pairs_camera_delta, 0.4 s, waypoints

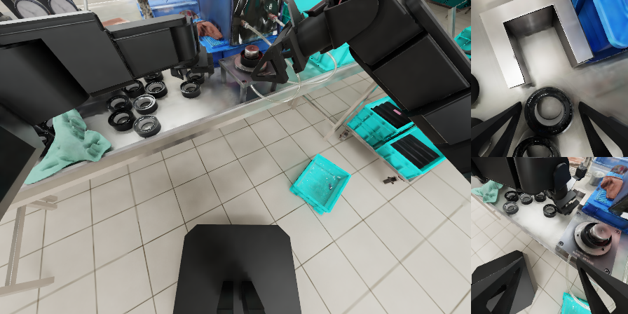R 63 -209 338, -68 5 73, 43 -78 45, 85. L -144 -294 535, -8 7 99, 99 -12 9, 90. Base. Camera 343, 2 -49 -87

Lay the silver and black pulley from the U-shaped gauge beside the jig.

R: position x=+1 y=+0 z=+0 rotation rx=+0.0 ry=-0.2 rz=+0.0 grip=+1 | L: rotation rx=+0.5 ry=-0.1 rz=+0.0 grip=-35
